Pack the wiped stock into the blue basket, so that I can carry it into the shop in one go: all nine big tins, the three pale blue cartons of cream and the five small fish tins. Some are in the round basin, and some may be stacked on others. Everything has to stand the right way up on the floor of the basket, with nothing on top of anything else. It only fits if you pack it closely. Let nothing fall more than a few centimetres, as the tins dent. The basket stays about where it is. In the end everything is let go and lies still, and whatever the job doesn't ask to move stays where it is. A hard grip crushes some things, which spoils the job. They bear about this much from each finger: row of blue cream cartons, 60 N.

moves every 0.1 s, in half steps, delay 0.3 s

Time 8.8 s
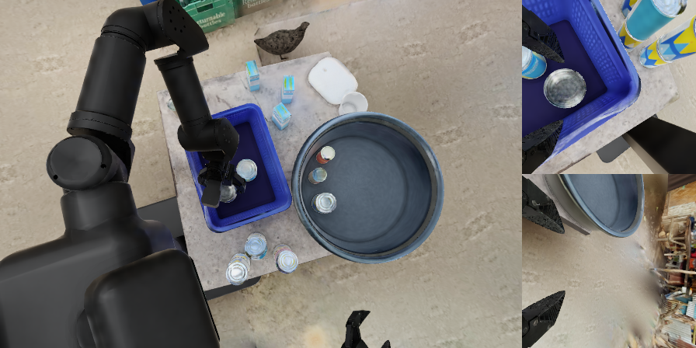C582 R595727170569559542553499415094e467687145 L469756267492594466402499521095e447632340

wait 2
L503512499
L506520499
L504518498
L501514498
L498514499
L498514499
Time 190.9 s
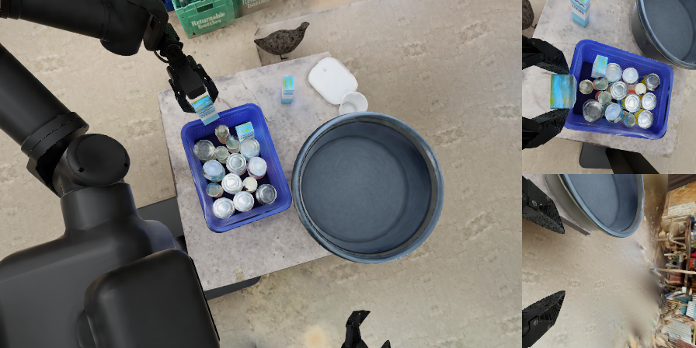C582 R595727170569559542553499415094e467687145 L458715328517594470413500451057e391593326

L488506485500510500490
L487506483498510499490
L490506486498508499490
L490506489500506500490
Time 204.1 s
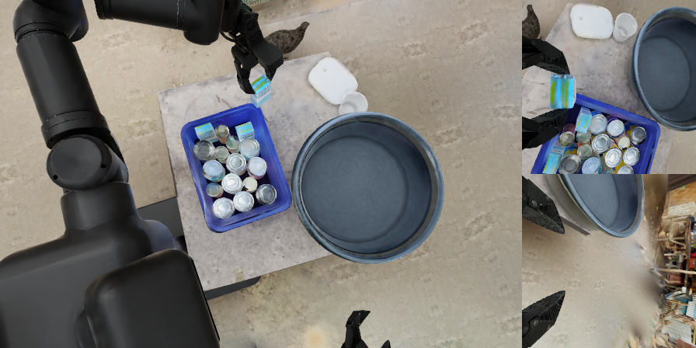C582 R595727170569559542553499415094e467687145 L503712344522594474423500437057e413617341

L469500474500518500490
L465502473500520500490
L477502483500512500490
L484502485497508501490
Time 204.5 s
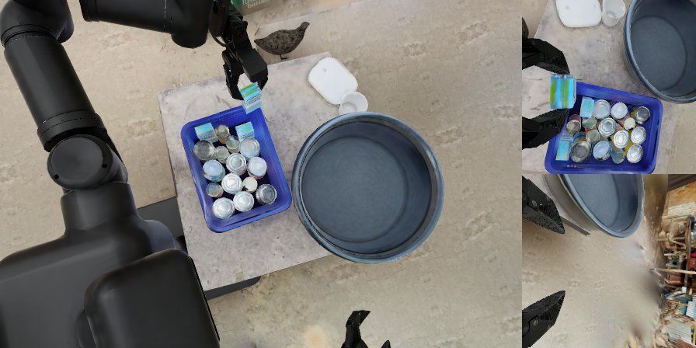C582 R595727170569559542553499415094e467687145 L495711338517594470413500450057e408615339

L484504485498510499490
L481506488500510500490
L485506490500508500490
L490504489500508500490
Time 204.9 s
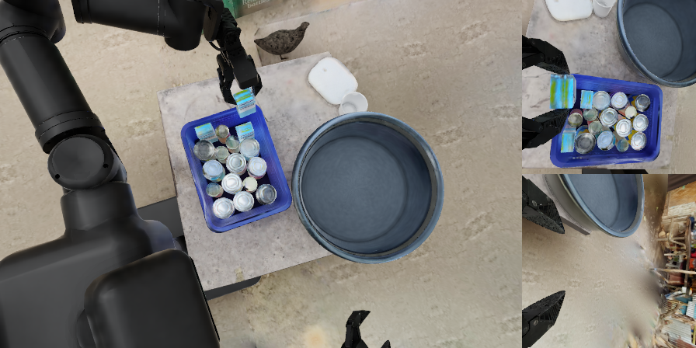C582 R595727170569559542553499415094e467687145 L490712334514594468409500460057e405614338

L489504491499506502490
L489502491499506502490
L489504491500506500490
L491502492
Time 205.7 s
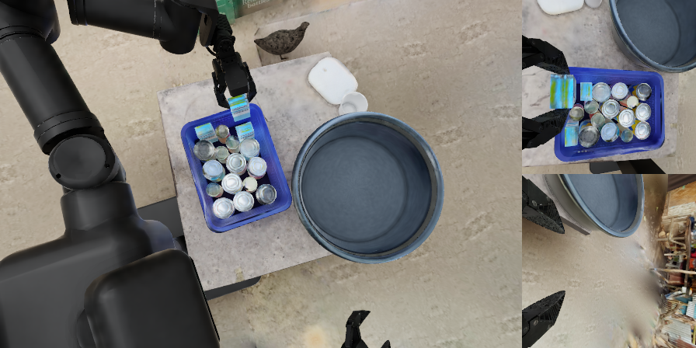C582 R595727170569559542553499415094e467687145 L486714331511594468406500467057e403614337

L500524500
L500548500
L497564498
L496564495
L497564498
L497562498
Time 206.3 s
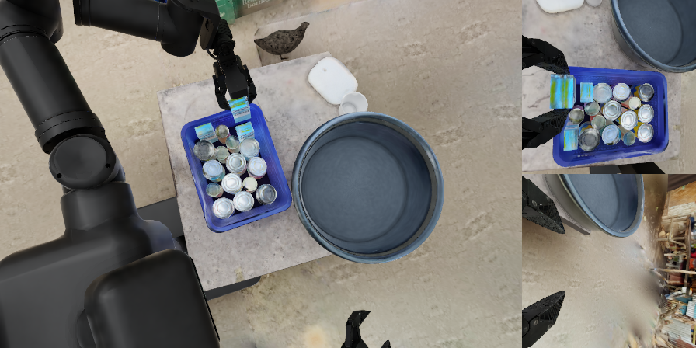C582 R595727170569559542553499415094e467687145 L486720331512594468406501467057e405615338

L497566498
L498564496
L496546495
L497536498
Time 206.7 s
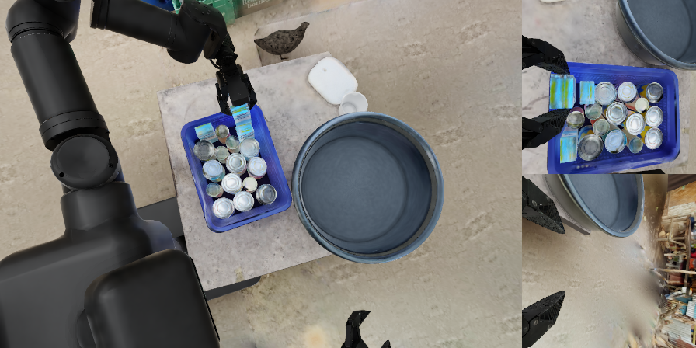C582 R595727170569559542553499415094e467687145 L486732331512594468406501467057e411618340

L498534499
L499534497
L498522496
L499516497
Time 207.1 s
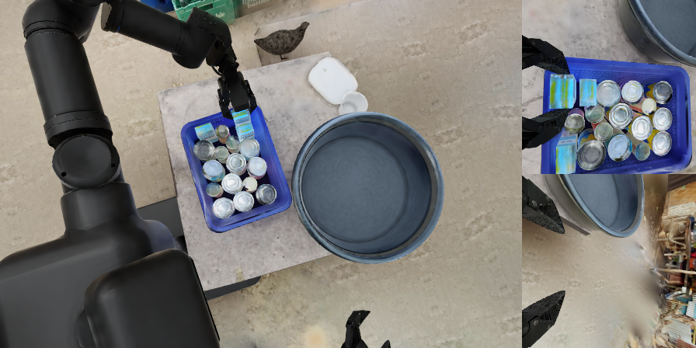C582 R595727170569559542553499415094e467687145 L486741331512594468405500467057e416621341

L501516498
L502516497
L500514496
L499510497
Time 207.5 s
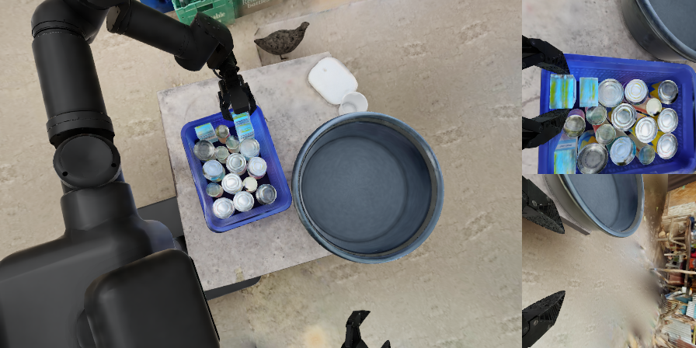C582 R595727170569559542553499415094e467687145 L486746331511594468405500467057e419623342

L499510497
L501512498
L502510497
L499506497499500502517
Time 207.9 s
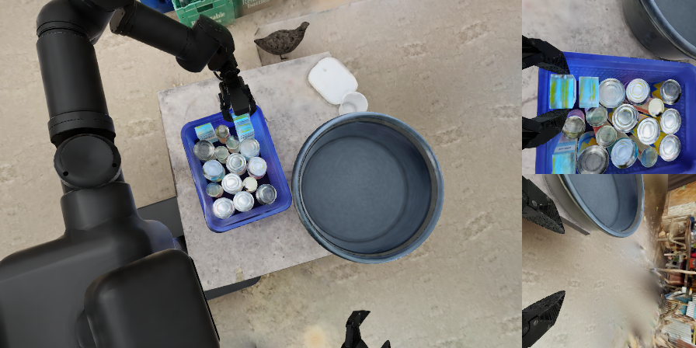C582 R595727170569559542553499415094e467687145 L486748331511594468405500468057e420624342

L499504497497500501517
L501504498498500499515
L500504500500500500507
L498502496
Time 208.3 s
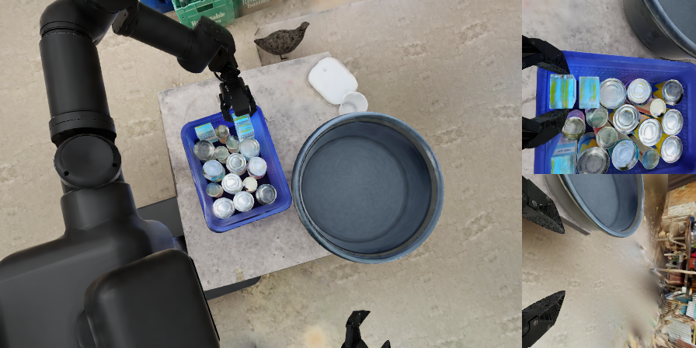C582 R595727170569559542553499415094e467687145 L486749331511594468405500467061e421624342

L498502496
hold
hold
hold
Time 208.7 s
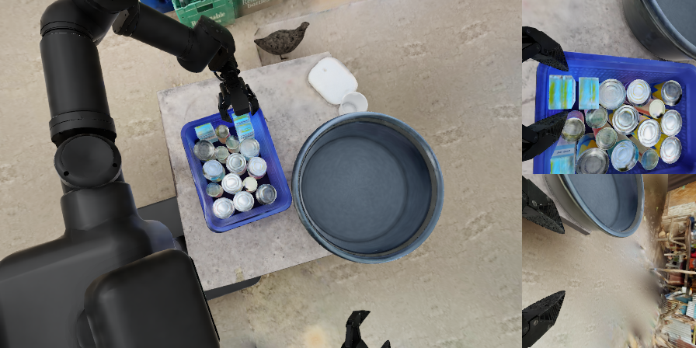C582 R595727170569559542553499415094e467687145 L486750331512594467405500467072e421625342

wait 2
L500492500
L500482500
L502462504
L506448506
L507424511
L505408515
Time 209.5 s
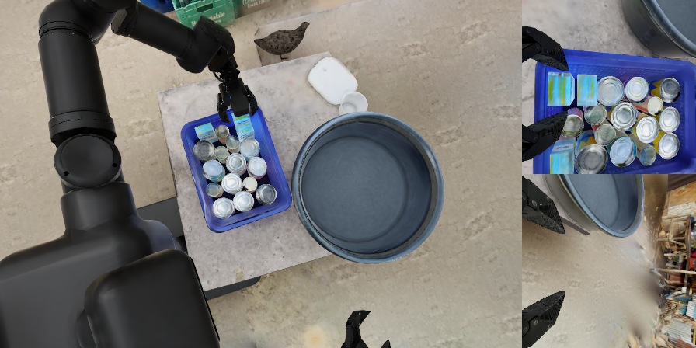C582 R595727170569559542553499415094e467687145 L485748330510594467405499468072e420623342

L502400534502498497523
L496402547502498497523
L493408564502498497518
L488412571500500496508
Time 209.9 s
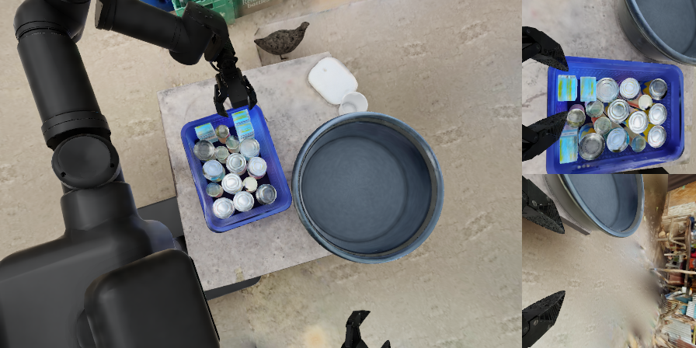C582 R595727170569559542553499415094e467687145 L484733331509594467405498468074e412618340

L485420580
L482426588
L492456557
L501484524
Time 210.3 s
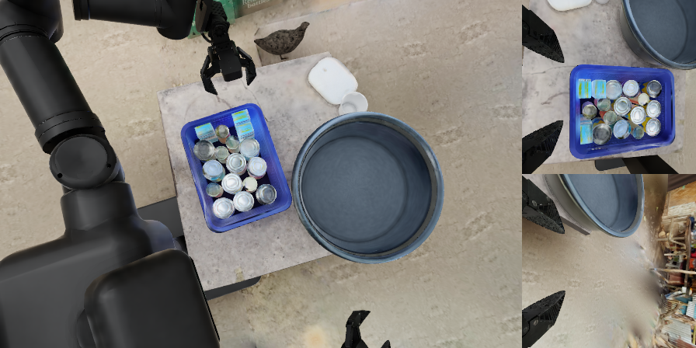C582 R595727170569559542553499415094e467687145 L481716343509594466405498469096e404614338

L502496501
L503496499
L502496501
L502496501
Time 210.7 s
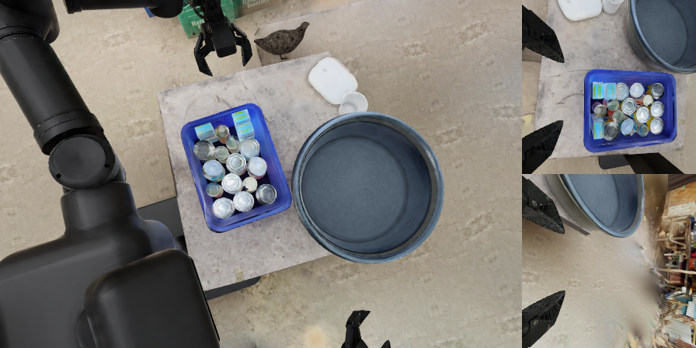C582 R595727170569559542553499415094e467687145 L479709352510594467405499468096e403613337

hold
hold
hold
hold
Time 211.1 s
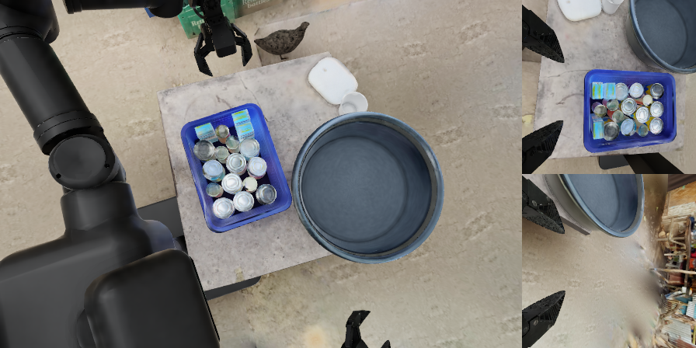C582 R595727170569559542553499415094e467687145 L479709352511594467405499468096e403613337

hold
hold
hold
hold
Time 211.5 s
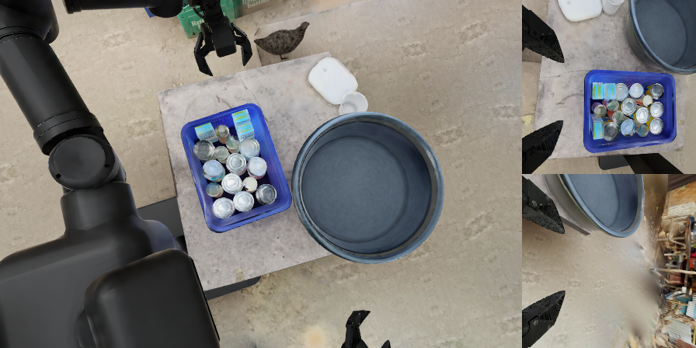C582 R595727170569559542553499415094e467687145 L479708352511594467405500468096e402613337

hold
hold
hold
hold
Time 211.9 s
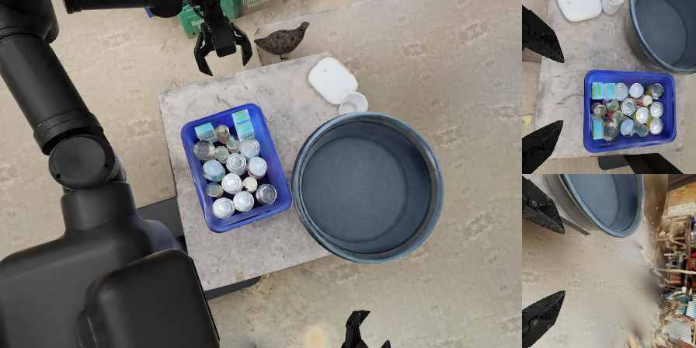C582 R595727170569559542553499415094e467687145 L479708352511594467405500468096e402613337

done
